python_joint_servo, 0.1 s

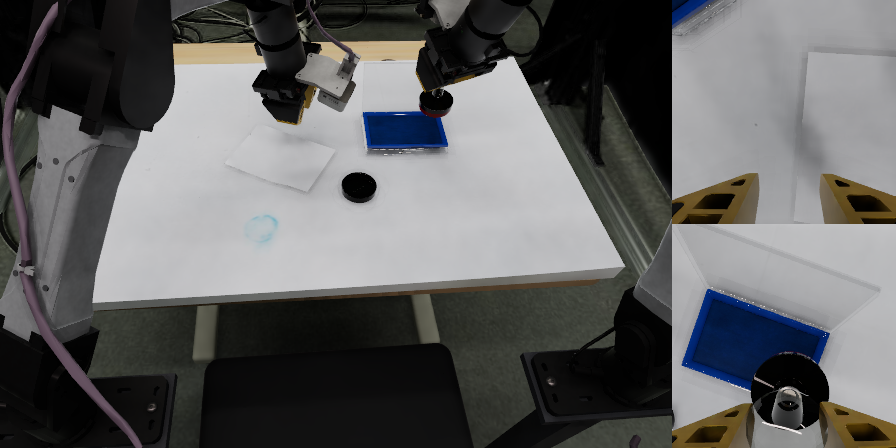R joints 20 107 86 -46 0 -1, 415 -158 123, 37 14 -92, 36 -93 0, 32. L joints -29 135 119 -65 8 87, 426 51 63, 8 -19 -98, -89 43 -15, 30. Camera -157 55 549, 59 -7 -80, -7 -100 4
right.servo_j([0.344, 1.863, 1.500, -0.804, 0.001, -0.016])
right.gripper.move(0.032)
left.servo_j([-0.503, 2.354, 2.081, -1.135, 0.139, 1.518])
left.gripper.move(0.030)

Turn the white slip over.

right.gripper.move(0.000)
left.servo_j([-0.519, 2.384, 2.128, -1.163, 0.037, 1.537])
